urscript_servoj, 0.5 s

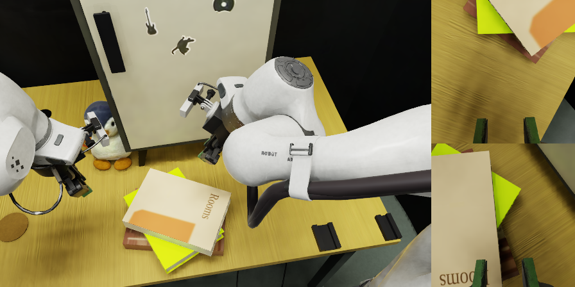R joints 33 -24 7 -152 24 154 -36, 373 4 277, 25 39 -89, 85 -52 1, 32. L joints -20 -47 19 -159 7 118 57, 325 289 280, 7 -14 -99, -90 -43 0, 33. Camera -99 61 954, 58 -10 -81, -16 -99 0
servoj([0.5811, -0.4104, 0.1211, -2.6595, 0.4257, 2.6794, -0.6286]) # right
rq_move(165) # right
servoj([-0.3519, -0.8201, 0.3340, -2.7739, 0.1227, 2.0639, 0.9863]) # left
rq_move(163) # left

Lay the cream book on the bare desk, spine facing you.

servoj([0.6140, -0.2924, -0.0022, -2.5922, 0.2665, 2.4172, -1.0738]) # right
rq_move(166) # right
servoj([-0.3977, -0.7314, 0.3061, -2.8822, 0.1533, 2.2175, 0.9997]) # left
rq_move(162) # left
